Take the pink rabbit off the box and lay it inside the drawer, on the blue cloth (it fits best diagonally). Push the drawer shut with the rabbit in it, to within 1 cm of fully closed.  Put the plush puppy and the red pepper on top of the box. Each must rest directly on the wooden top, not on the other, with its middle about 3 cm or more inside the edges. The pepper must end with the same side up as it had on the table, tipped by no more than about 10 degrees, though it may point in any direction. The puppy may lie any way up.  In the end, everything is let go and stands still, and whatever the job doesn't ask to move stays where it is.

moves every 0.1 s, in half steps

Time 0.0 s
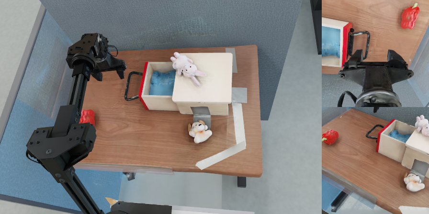C562 R431658354487599504401487494050

R521496502498494495500
R545486506500488489500
R562484508498482484500
R574482509498480480500
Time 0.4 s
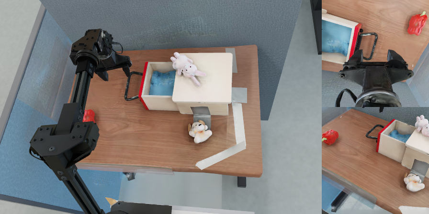C562 R436657354492600500401492485050

R574484509496478479500
R569488507493476480500
R566490508493476480500
R564492507493478482500
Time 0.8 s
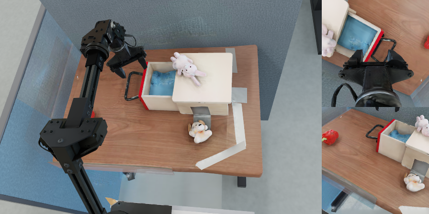C562 R449655355508599493406505465050

R562492507493478482500
R563496505491476481500
R563496505488476482500
R561494504488478482500
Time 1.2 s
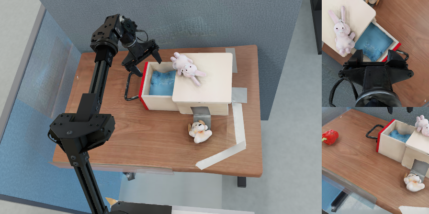C562 R460655356522597486416511447050

R565496506488478482500
R565498506487478484500
R564498503486480486500
R558500501488484486500
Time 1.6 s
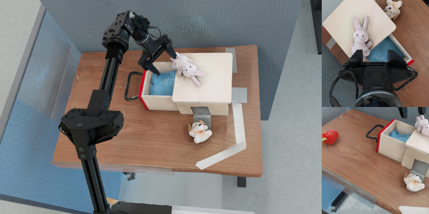C562 R471655356534592481427513433050

R551500502492486488500
R543498501495490491500
R534498501498494495500
R530500502498496495500
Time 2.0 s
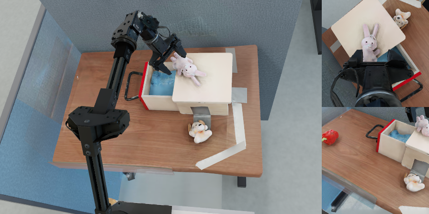C562 R476656356539590478432512428050

R527500503498494495500
R525498502500494496500
R525498502500496494500
R527496503500496494500
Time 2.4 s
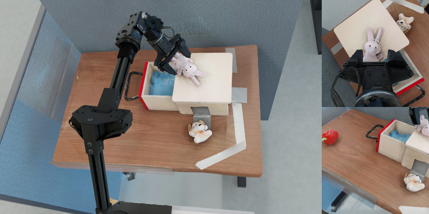C562 R480657356542588477435511425050

R523498501
R517494501
R514492502
R511492500
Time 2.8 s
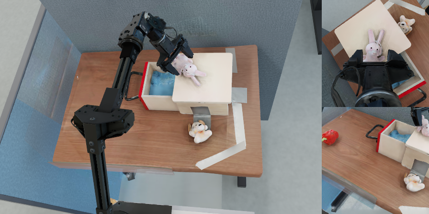C562 R481658356542588476435510425050

R512492503
R513492501
R513492501
R509494499
R504496502
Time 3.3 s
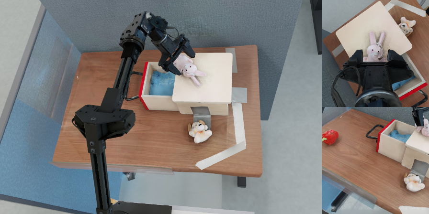C562 R482657356542587476435511425050

R501496503
hold
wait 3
R505508493
R511514489499498502500
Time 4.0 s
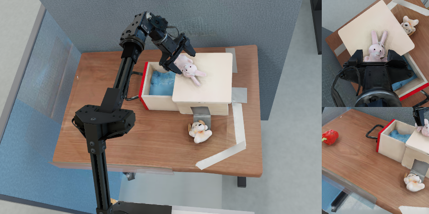C562 R483657357543588478436513424050

R512514486
R510514487
R506514492
R505514493501502503500
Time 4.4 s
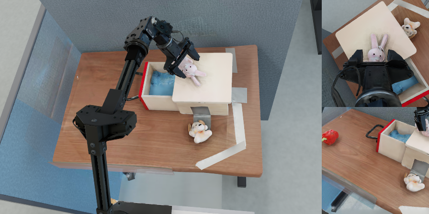C562 R485660355543588478437512424050

R505514493
R506516490
R503512493
R500506494
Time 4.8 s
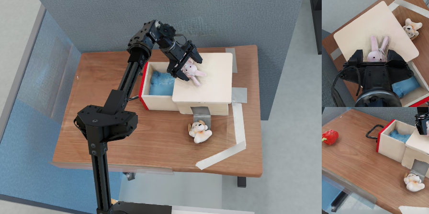C562 R486663354543588478437512423050

R500502496
R497502497
R497502497
hold
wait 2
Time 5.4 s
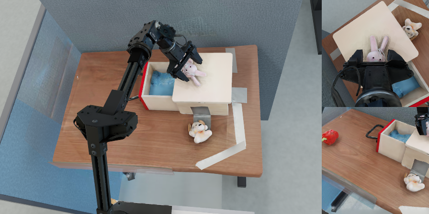C562 R486663354543588478437512423050

hold
R500500500500502500460
R500498500500502500460
R500502500500500500463
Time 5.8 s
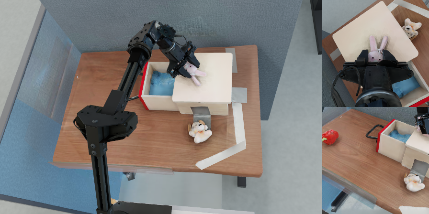C562 R486663354543588478436512424027

R500500500500500500474
R501500498500500500474
R500500500500500500474
R493480501502500505490
R487458501507502509490
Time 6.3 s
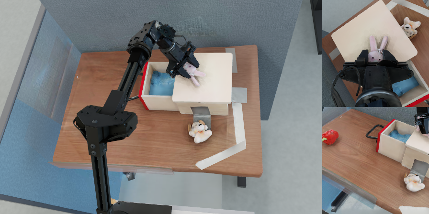C562 R486663354541588478436511424027

R490466502507500505490
R498478504
R499494502
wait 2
R482492501500498504490
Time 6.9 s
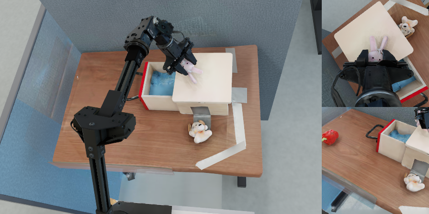C562 R484659354538590480434512426027

R465486501503498508490
R449488503509500515490
R439490507516502520490
R437506506514506523490
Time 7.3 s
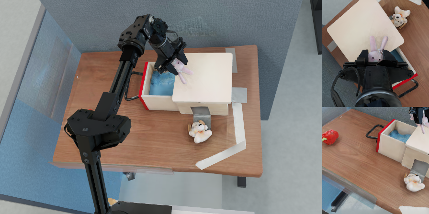C562 R477656354527595486430509429027

R437514506514506523490
R439526505514506523490
R445532503514506523490
R454534502508504516490
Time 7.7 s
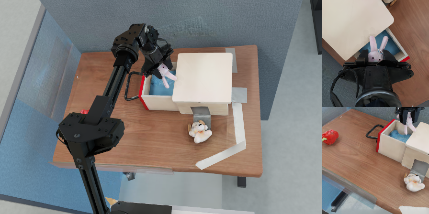C562 R467661355511599494427505432027

R465530501506502511490
R485528500504504500490
R504524495502506490490
R509528493500504485490
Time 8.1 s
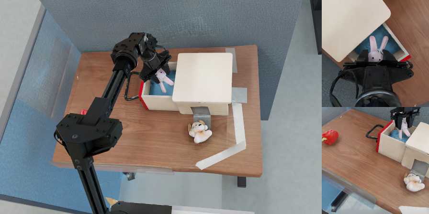C562 R465666355509600498424506435027

R509532493498504484490
R507532494494502482490
R504530495493500482490
R499522497496500490490
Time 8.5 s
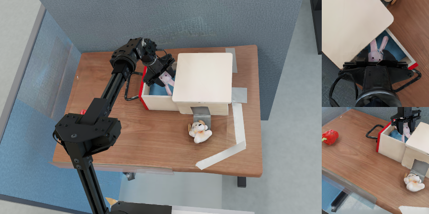C562 R468670354521598497423515438027

R497524497493498491490
R501524498492498488490
R499526497492498488490
R499522497493498491490
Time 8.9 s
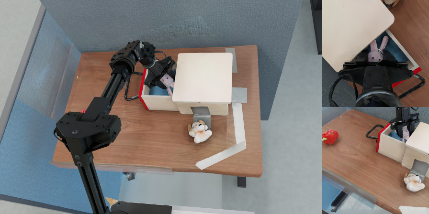C562 R468673354528596494425518437027

R500520500490496487490
R502522501488496482490
R500524500488496482490
R498516499491498490490
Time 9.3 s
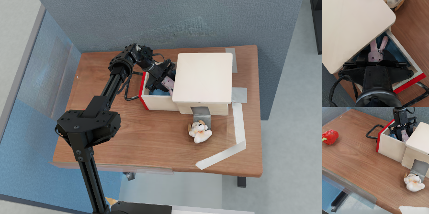C562 R469676353537592489428521434027

R499508502
R497504501
hold
hold
R499504502
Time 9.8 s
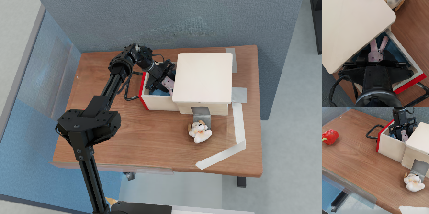C562 R469677353538592488429521433027

R499504502
hold
hold
hold
R500500500500500500520
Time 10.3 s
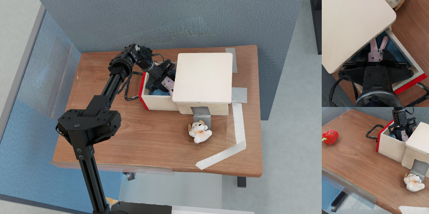C562 R469677354539591488429521433028

R499500502500500500520
R500500500500500500516
hold
hold
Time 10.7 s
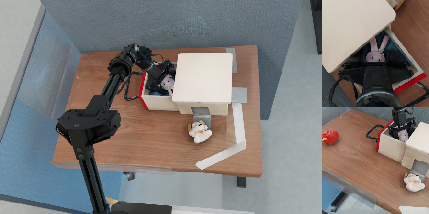C562 R468677354539591488429521433045

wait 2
R486480503
R474462506501500503500
R451438514505496509500
R435420516506492511500
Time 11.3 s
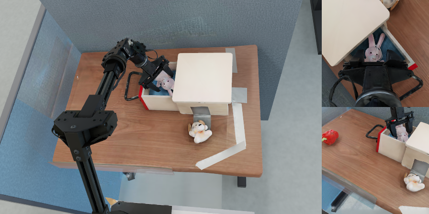C562 R464670354537592486428519434045

R423428518507490514500
R424450516509490515500
R428462511506490516500
R437498506505492515500
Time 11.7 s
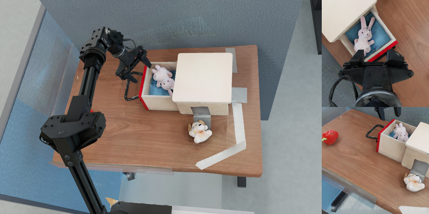C562 R450662357529595491429515431045

R446528504504492512500
R452540500502492510500
R458540496501494509500
R474524495500496506500
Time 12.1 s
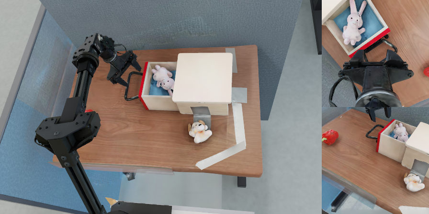C562 R443666358524597495431514429045

R482522497500498506500
R488528497
R489530495498498504500
R489526495
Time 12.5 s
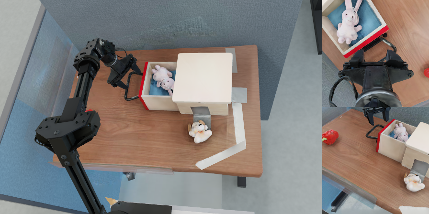C562 R442670357523597496432513428045

R491522496500498504500
R491522496
R492520494
R491520496498498506500
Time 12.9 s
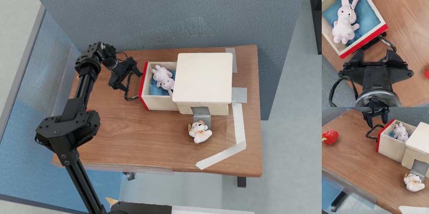C562 R441673357522598497432513428045

R491518496
R493512497
R495508496
R494506498
R495506496
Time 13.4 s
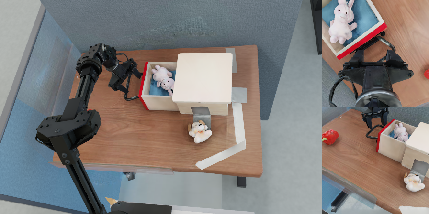C562 R441675357520598496432512428045

R494506498
R496504498
R496502498
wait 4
R525496497502502501505
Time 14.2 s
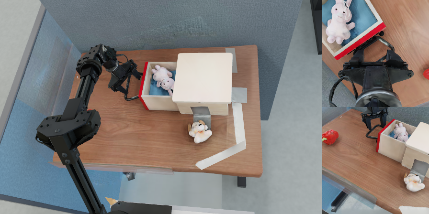C562 R440675357520598496432511428045

R552492496503502499505
R573492492
R584492492
R587492489503506499500
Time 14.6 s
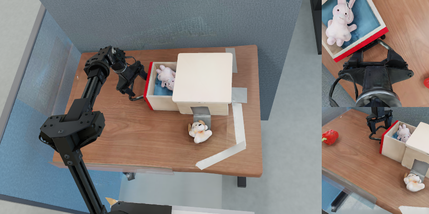C562 R447676355518598496436509424050

R585492488503508499500
R574492490503508497500
R560492492502506496500
R551492493
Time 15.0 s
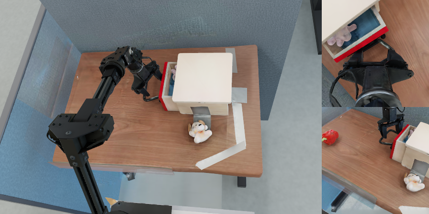C562 R457676354518598496435509425050

R546492493
R544492494
R539492495503506499500
R536492496
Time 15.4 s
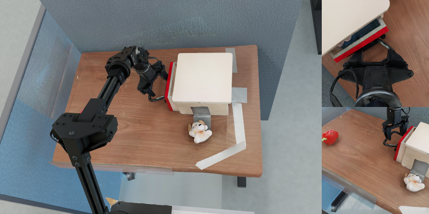C562 R461676353518598496435509425050

R538494498503506497500
R535492499503504497500
R532494501
R529494499
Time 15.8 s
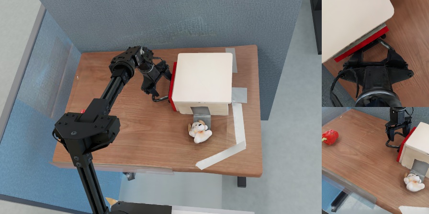C562 R463676353518598496435509425050

R523494497501506498500
R520496498
R520496498
R520494498
R520492498
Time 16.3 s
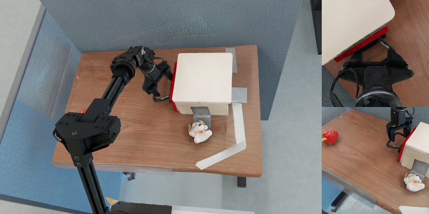C562 R464676353518598496434509425050

R518494499
R511496500
R504498500
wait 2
R478496491502498501500
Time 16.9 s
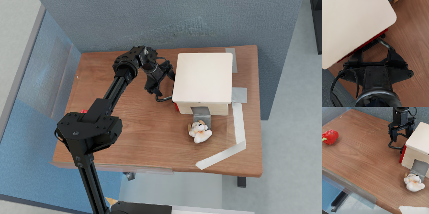C562 R466676353518598497433510426050

R455492479504496502500
R443484459508494508500
R437482448510492513500
R449482457508492512500
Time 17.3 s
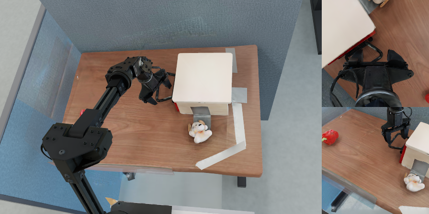C562 R462673345515599501432511427050

R465484453510494513500
R481484438513496516500
R489482433513498516500
R510484439515498515500
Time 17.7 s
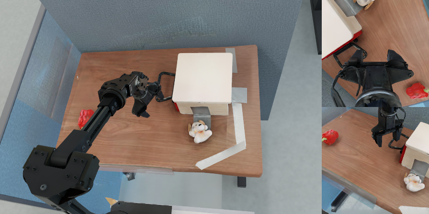C562 R458671335507599509434511425050

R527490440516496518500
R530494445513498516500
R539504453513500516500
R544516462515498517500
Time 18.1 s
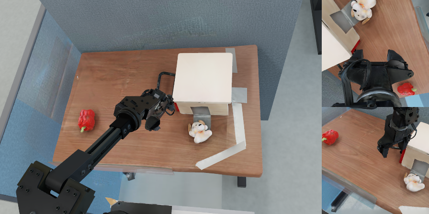C562 R465669326495598519437512423050

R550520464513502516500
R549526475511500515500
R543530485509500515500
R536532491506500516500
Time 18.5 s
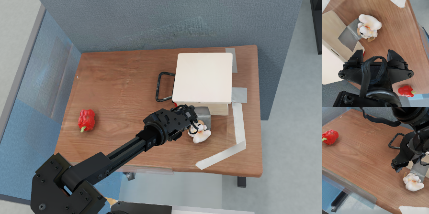C562 R477674320486595529437514424050

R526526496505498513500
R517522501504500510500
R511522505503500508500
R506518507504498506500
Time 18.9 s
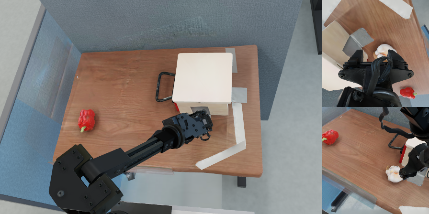C562 R482677320482593532436513424050

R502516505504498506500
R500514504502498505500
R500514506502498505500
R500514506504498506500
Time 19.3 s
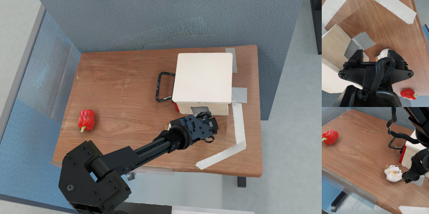C562 R484679320481592533436514424050

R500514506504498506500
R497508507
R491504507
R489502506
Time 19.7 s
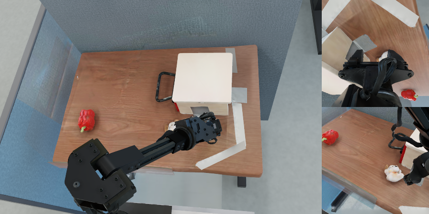C562 R486681320480592534436514424050

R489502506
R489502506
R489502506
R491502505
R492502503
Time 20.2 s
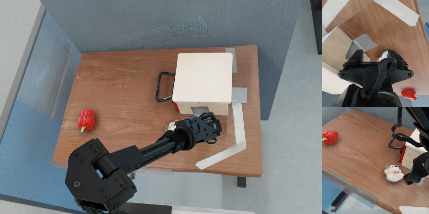C562 R485681320479591535436514425050

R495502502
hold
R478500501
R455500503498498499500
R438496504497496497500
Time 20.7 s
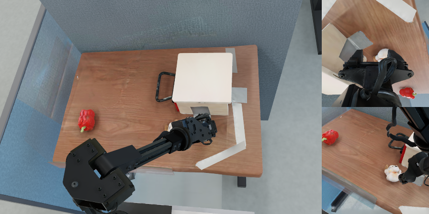C562 R481682320477591534436512424050

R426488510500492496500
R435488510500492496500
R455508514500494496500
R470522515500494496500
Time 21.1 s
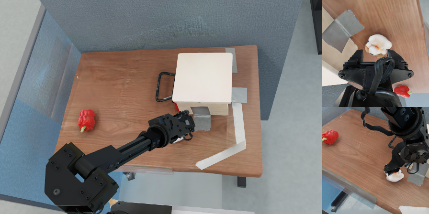C562 R470681323479592533440514421050

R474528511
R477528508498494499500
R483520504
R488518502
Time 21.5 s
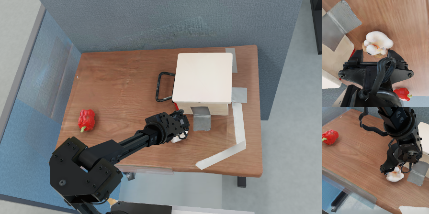C562 R467685325478592532442515420050

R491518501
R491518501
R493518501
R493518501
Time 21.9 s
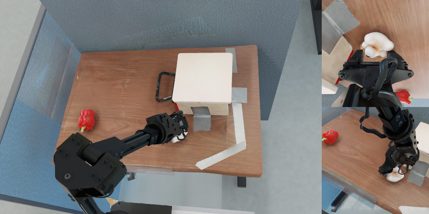C562 R466688325478592533442515420050

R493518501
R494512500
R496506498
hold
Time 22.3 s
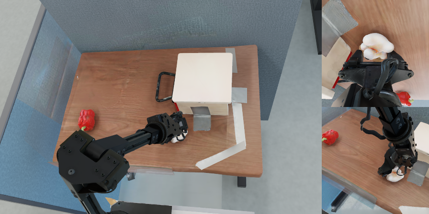C562 R466690326478592532442514420050

hold
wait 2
R498502499498500499460
R499500497498498499460
R498500499498498499463
